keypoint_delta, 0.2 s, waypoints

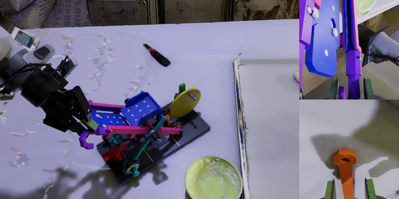R 517 820 440, -43 86 -26, 49 -1 -87, 36. L -195 573 384, 66 65 -38, 72 -69 7, 31. Camera 846, -7 78 63, 100 9 0

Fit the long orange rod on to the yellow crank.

R500507506497499504501499496 L503501493501502504509497506
